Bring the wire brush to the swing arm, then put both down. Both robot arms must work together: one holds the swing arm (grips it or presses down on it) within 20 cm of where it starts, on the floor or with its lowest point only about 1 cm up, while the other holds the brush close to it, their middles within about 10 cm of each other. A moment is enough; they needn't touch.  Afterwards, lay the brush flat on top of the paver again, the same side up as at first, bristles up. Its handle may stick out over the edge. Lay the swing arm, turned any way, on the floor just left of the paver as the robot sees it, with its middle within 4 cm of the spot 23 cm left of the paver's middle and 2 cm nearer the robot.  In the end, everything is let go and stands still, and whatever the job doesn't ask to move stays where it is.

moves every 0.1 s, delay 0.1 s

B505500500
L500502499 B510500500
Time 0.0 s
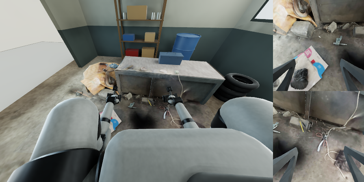C546 R585657380514566574597476503089e575602263 L443655381486567573598522499089e454602265

L500502499 B515500500
B518500500
B519500500
B519500500
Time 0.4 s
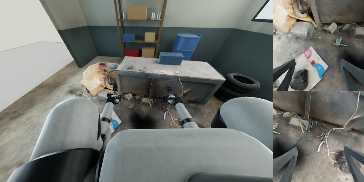C546 R585657380514566574597476503089e575602263 L443655381486567573598522499089e454602264

B519500500
B519500500
B519500500
B519500500
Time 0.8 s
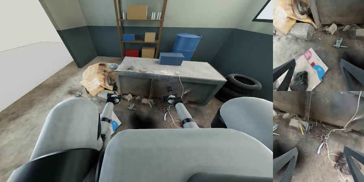C546 R585657380514566574597476503089e575602263 L443655381486567573598522499089e454602264

B519500500
B519500500
B519500500
B519500500
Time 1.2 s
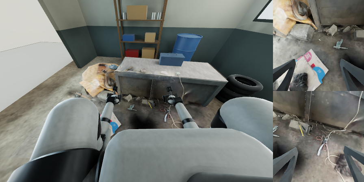C546 R585657380514566574597476503089e575602263 L443655381486567573598522499089e454602264

B519500500
B519500500
B519500500
B519500500
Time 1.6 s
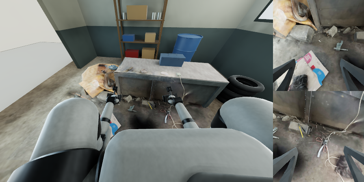C546 R585657380514566574597476503089e575602263 L443655381486567573598522499089e454602264

B519500500
B519500500
B519500500
B519500500
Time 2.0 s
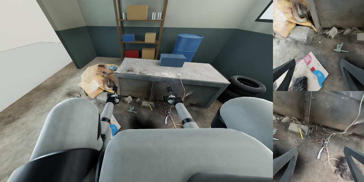C546 R585657380514566574597476503089e575602263 L443655381486567573598522499089e454602264

B519500500
B519500500
B519500500
B519500500
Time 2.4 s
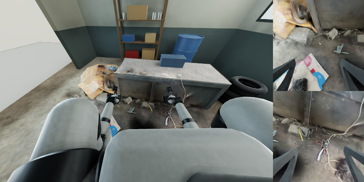C546 R585657380514566574597476503089e575602263 L443655381486567573598522499089e454602264

B519500500
B519500500
B519500500
B519500500
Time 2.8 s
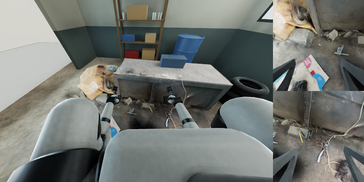C546 R585657380514566574597476503089e575602263 L443655381486567573598522499089e454602264

B519500500
B519500500
B519500500
B519500500
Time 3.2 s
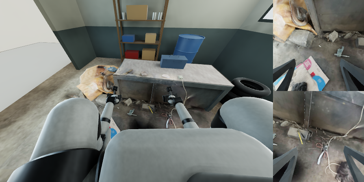C546 R585657380514566574597476503089e575602263 L443655381486567573598522499089e454602264

B519500500
B519500500
B519500500
B519500500
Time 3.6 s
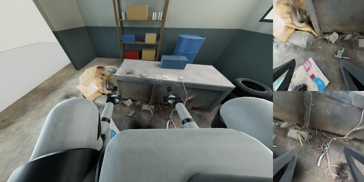C546 R585657380514566574597476503089e575602263 L443655381486567573598522499089e454602264

B519500500
B519500500
B519500500
B519500500
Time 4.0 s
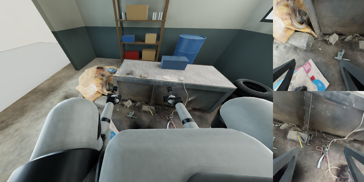C546 R585657380514566574597476503089e575602263 L443655381486567573598522499089e454602264

B519500500
B519500500
B519500500
B519500500
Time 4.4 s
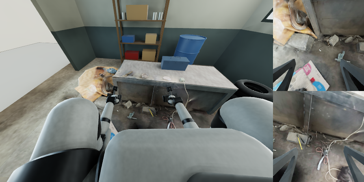C546 R585657380514566574597476503089e575602263 L443655381486567573598522499089e454602264

B519500500
B519500500
B519500500
B519500500
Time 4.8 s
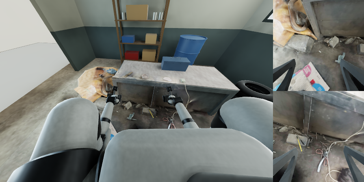C546 R585657380514566574597476503089e575602263 L443655381486567573598522499089e454602264

B519500500
B519500500
B519500500
B519500500
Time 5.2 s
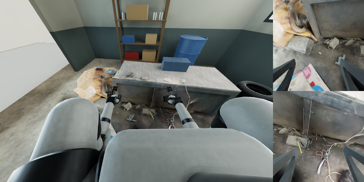C546 R585657380514566574597476503089e575602263 L443655381486567573598522499089e454602264

B519500500
B519500500
B519500500
B519500500
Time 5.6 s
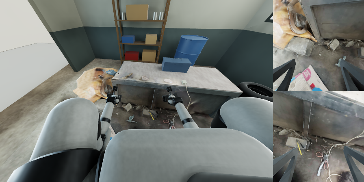C546 R585657380514566574597476503089e575602263 L443655381486567573598522499089e454602264

B519500500
B519500500
B519500500
B519500500
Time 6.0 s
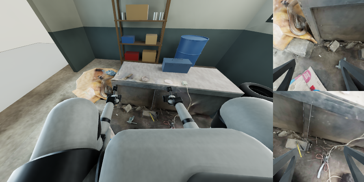C546 R585657380514566574597476503089e575602263 L443655381486567573598522499089e454602264

B519500500
B519500500
B519500500
B519500500
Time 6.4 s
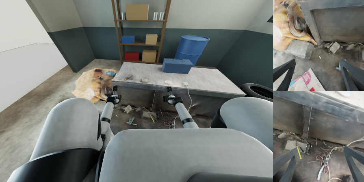C546 R585657380514566574597476503089e575602263 L443655381486567573598522499089e454602264

B519500500
B519500500
B519500500
B519500500
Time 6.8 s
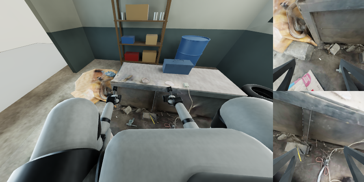C546 R585657380514566574597476503089e575602263 L443655381486567573598522499089e454602264

B519500500
B519500500
B519500500
B519500500
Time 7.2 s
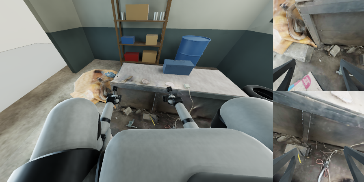C546 R585657380514566574597476503089e575602263 L443655381486567573598522499089e454602264

B519500500
B519500500
B519500500
B519500500
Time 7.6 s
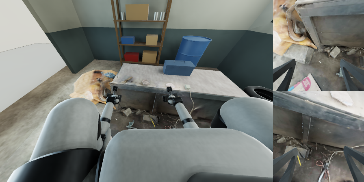C546 R585657380514566574597476503089e575602263 L443655381486567573598522499089e454602264

B519500500
B519500500
B519500500
B519500500
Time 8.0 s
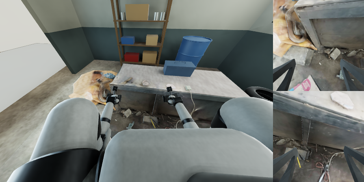C546 R585657380514566574597476503089e575602263 L443655381486567573598522499089e454602264

B519500500
B519500500
B519500500
B519500500
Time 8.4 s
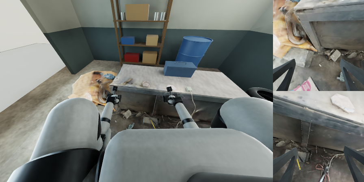C546 R585657380514566574597476503089e575602263 L443655381486567573598522499089e454602264

B519500500
B519500500
B519500500
B519500500
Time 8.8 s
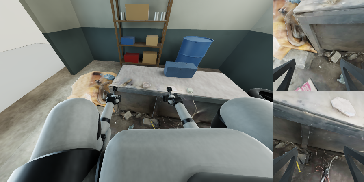C546 R585657380514566574597476503089e575602263 L443655381486567573598522499089e454602264

B519500500
B519500500
B519500500
B519500500
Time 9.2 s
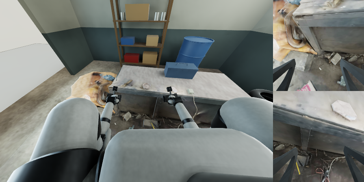C546 R585657380514566574597476503089e575602263 L443655381486567573598522499089e454602264

B519500500
B519500500
B519500500
B514500500
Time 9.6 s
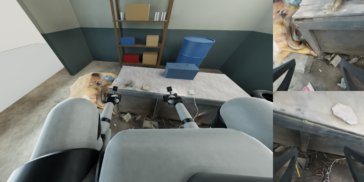C546 R585657380514566574597476503089e575602262 L443655381486567573598522499089e454602264

B509500500
hold
hold
hold
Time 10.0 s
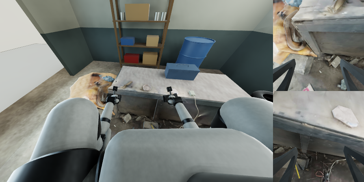C546 R585657380514566574597476503089e575602262 L443655381486567573598522499089e453602264

hold
R500500499 L500500499500502500500
R499499498 L501500498499503500500
R498499496499499501500 L504499497498508500500
R497497495 L507498496498513499500
R497498490498498501500 L507499492496519499500
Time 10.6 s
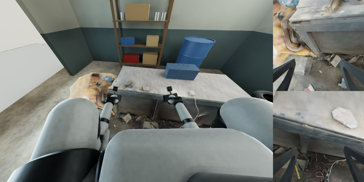C546 R585655379514566574597476503089e575603261 L445655380493568573597521489089e449600263

R494499487497498502500 L507499490494522500500
R493498486497497502460 L509499489494526501500
R492498486497497502460 L509495490495528501500
R492498484496497502460e502503487 L508493490495529502500
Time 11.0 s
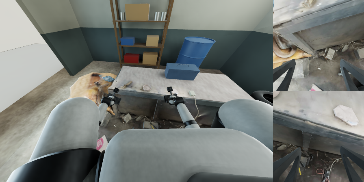C546 R583654375510568572597478507054e577603258 L449657375518575564587518455089e438594261

R491498484496497502480 L508494489494529503500
R492498484497497502495 L508496489494529504500
R494497485497497502500 L505497489495529505500
R494498484497497502500 L505497489495529506500
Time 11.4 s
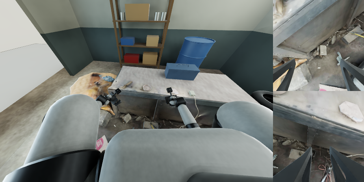C546 R580652369505572569598482512034e578604253 L455656370539580546561515422089e429585264

R494497485497497502500 L506497489496529506500
R494497484496497502500 L506496490496529506500
R494497484496497502500 L507497489496529506500
R494496485497497501500 L508496489497529507500
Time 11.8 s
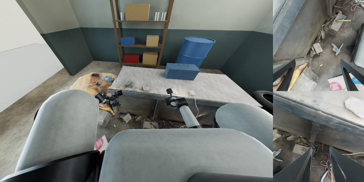C546 R577651363500575566597485517034e580604249 L458656364547586522523513403089e426579269

R495497485497497501500 L509496490498529507500
R494497484497497502500 L510497490499529507500
R494497484496497502500 L511497490499529507500
R494497484496497502500 L511497489500530507500
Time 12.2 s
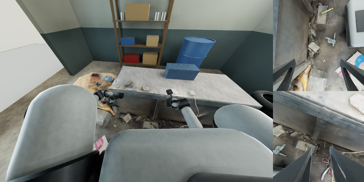C546 R574650358497578563597487521034e582604246 L461656359542591501481510402089e428575275

R493496485497497502500 L510497490501530507500
R493496485497497501500 L510497490501529507500
R493497484496497501500 L510498489501529507500
R493497484496496502500 L511497490503530506500
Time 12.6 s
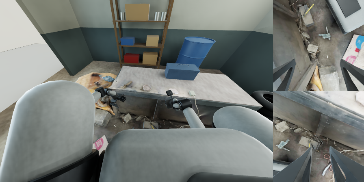C546 R571648352492581559596491526034e585603243 L465655353529595486438508422089e432572281

R493497484496496502500 L510498490503530506500
R495497484496497501500 L510498490504530506500
R493496485497497501500 L510498490505530506500
R493496485497497502500 L510497490505530505500
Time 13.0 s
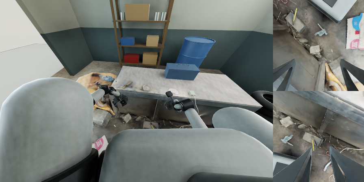C546 R569646347489583555595493530034e587602241 L467655348515597481413504450089e435571285

R493497484496496502500 L511497490506530504500
R494497484496496501500e512493495 L514496492507530503500
R494496485497497501500 L513497492507530502500
R496496486497498500500 L511497492506527501500
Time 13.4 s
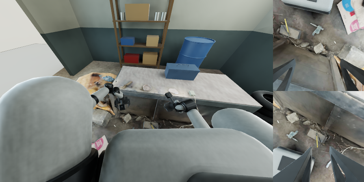C546 R565645340483585550594498535034e589601238 L471655344502599486400501495089e436572286

R496497487497498500500 L511498492506525501500
R495497489497497500500 L510500491505521500500
R497497491498498500500e510493499 L509502490503517500500
R498498494e510493500 L506501494501510500500e499496500
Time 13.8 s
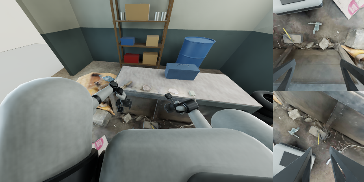C546 R563644336480587546593501538034e591600237 L473655341497600492402499521089e437572285

R502498498 L504499498501506499500e498491503
R501498500 L501497502502503500500
R500498501 L498497504
R500498501 L499498502
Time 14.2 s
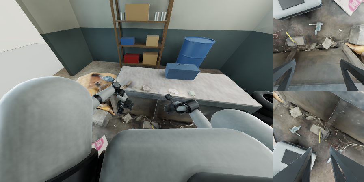C546 R563644335481587546593500538034e593599237 L475655340498600493403500526089e437572286

R500498501
hold
hold
hold
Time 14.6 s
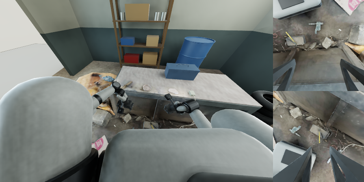C546 R563644336482587546593500538034e593599237 L476654340498600493404500526089e437572286

hold
R500507499e501506500 L500507501e501507501
R500514499e501513500 L500514501e501514501
R500520499e501519501 L500520500e501520501
R500523499e500522501 L500523499e501522500
R500523500e500522501 L501523499e501523500
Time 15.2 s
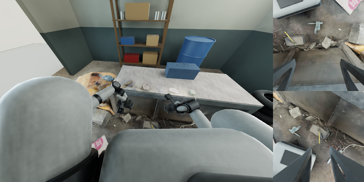C546 R563644335481587546593500538034e593598237 L475654340498600494404500527089e437571286

R501523500e500523501 L500523499e501523500
R501523500e499523501 L501523500e501523500
R500523500e500523501 L501523500e501523500
R499523500e500523501 L500523499e501523500
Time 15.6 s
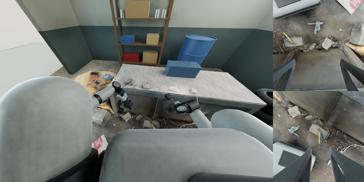C546 R563644336482587546593499538034e593598237 L475654340498600494404500527089e437571286

R500523500e499522501 L500523500e500523500
R500523500e499522501 L501523500e501523500
R499523499e499523501 L500523499e501523500
R499523500e499523501 L499523499e500523500
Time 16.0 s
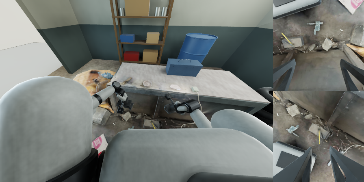C546 R563644336482587546593499538034e593598237 L475654341498600494404499527089e437571286

R499524499e500523501 L500523499e500523500
R499523499e500523501 L501523499e501523500
R500523500e499523501 L501523499e501523500
R500523500e499522501 L501522500e501522500
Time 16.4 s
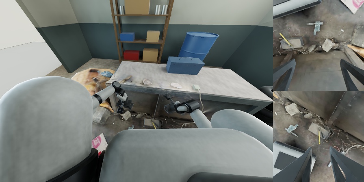C546 R563644336482587546593499538034e594598237 L475654341498600494404499527089e437571286

R499523500e499522501 L501522499e501522500
R499523499e499523501 L501523499e501523500
R499523500e499523501 L500523499e501523500
R499524499e499523501 L501523499e501523500
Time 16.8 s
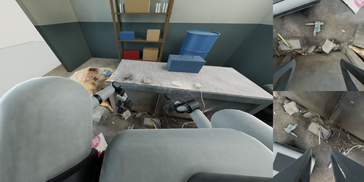C546 R563644336482587546593499538034e594598237 L475654341498600494404499527089e437571286

R499524499e500523501 L501523499e501523500
R499524499e499523501 L501523499e501523500
R500524500e499523501 L501523499e501523500
R499523500e499523501 L501523499e501523500
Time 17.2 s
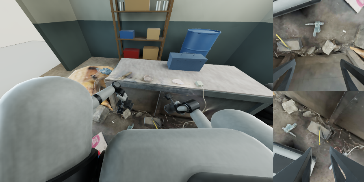C546 R563644335482587546593500538034e594598237 L475654341498600494404499527089e437571286

R499523500e499523501 L501523499e501523500
R499523500e499523501 L501523499e501523500
R499523500e500523501 L501523500e501523501
R499524500e500523501 L501523500e501523501
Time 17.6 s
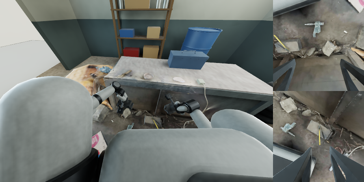C546 R563644335482587546593500538034e593598237 L475654341498600494404499527089e437571286

R499524500e499523501 L500523499e501523500
R500524500e499523501 L500523499e500523500
R500523500e500523501 L500523499e501523500
R499523500e500523501 L501523500e501523501
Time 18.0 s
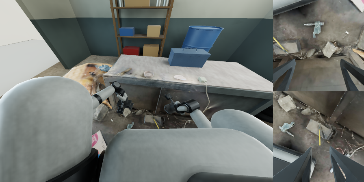C546 R563644335482587546593500538034e593598237 L475654341498600494404499527089e437571286

R499524500e499523501 L501523500e501523500
R500524499e499523501 L500523499e501523500
R500523499e499523501 L500523499e500523500
R499523500e499523501 L500523499e501523500
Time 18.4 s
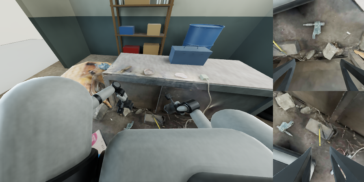C546 R563644336482587546593499538034e593598237 L475654341498600494404499527089e437571286

R500523500e499523501 L500522500e501523500
R499523500e499523501 L501522499e501522500
R499523500e500523501 L501523499e501522501
R500523500e500523501 L501523499e501523501
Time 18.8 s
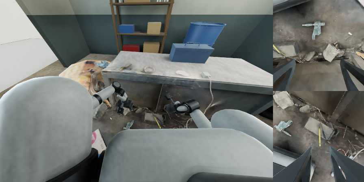C546 R563644336482587546593499538034e593598237 L475654341498600494404499527089e437571286

R500524499e500523501 L500523500e501523500
R499524499e499523501 L500523500e501523500
R500523500e499523501 L500523499e501523500
R499523500e499522501 L500523499e500522500
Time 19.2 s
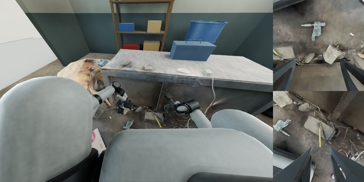C546 R563644336482587546593499538034e593598237 L475654341498600494404499527089e437571286

R499523500e499523501 L500523499e501522500
R499523500e499523501 L500522500e501523500
R500524499e500523501 L501522500e501523500
R500524500e500523501 L500523499e501523500
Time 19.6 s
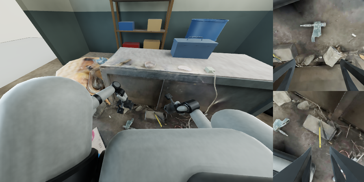C546 R563644336482587546593499538034e593598237 L475654341498600494404499527089e437571286

R499524500e499523501 L500523499e500523500
R499523500e499523501 L500523499e501523500
R499523500e499523501 L501523499e501523500
R499524499e500523501 L501523499e501523500
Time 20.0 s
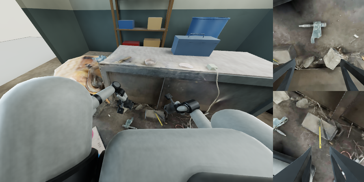C546 R563644336482587546593499538034e593598237 L475654341498600494404499527089e437571286

R499524499e500523501 L500523499e500522500
R500523500e499523501 L500523499e500522500
R500517500e499517501 L500516500e501517500
R499511500e499510501 L500510500e501511500
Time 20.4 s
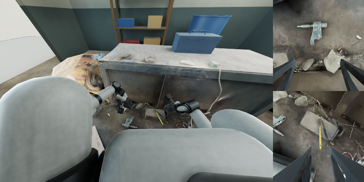C546 R563644335482587546593499538034e593597237 L475654341498600494404499527089e437571286

R499507500e500506501 L501506499e501506500
R500505500e500505501 L499506499e500505500
R499505499e500506501 L500506498e500505500
R498507499e500507501 L501505498e499505500
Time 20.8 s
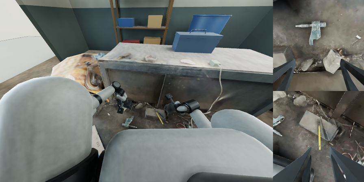C546 R564644336482586547593498538034e593599237 L475655341497600494404498527089e437572286

R498507499e500508502 L501505498e499506501
R499507499e500508502 L501506498e500506501
R499506499e500506501 L499505499e500505501
R499506499e500506502 L500505499e500505501
